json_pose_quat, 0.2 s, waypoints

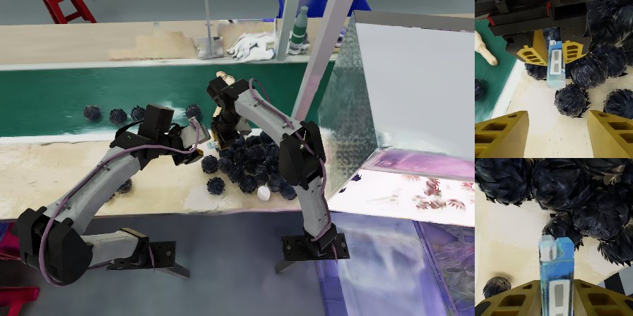R 338 21 142, -5 31 -95, -89 -44 -9, 21. L 291 89 201, 42 -54 -73, -89 -38 -23, 44. Camera -129 -18 865, 49 -2 -87, -5 -100 0
{"right": {"position": [0.338, 0.021, 0.142], "rotation": [0.120, -0.841, 0.516, 0.105], "gripper": 0.021}, "left": {"position": [0.291, 0.089, 0.201], "rotation": [0.102, 0.754, -0.546, 0.351], "gripper": 0.044}}

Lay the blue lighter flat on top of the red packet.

{"right": {"position": [0.339, 0.021, 0.146], "rotation": [0.125, -0.842, 0.515, 0.102], "gripper": 0.008}}
